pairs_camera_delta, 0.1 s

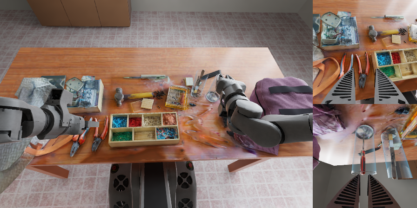R 305 -123 760, 18 -49 85, -97 -21 8, 21. L -262 78 647, 9 15 98, 100 2 -10, 59. Camera 742, 3 -52 -85

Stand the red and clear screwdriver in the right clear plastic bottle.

R: position x=+0 y=+0 z=-16 rotation rx=+0.1 ry=+0.2 rz=-0.1 grip=-1 | L: rotation rx=+0.0 ry=+0.0 rz=+0.1 grip=+1
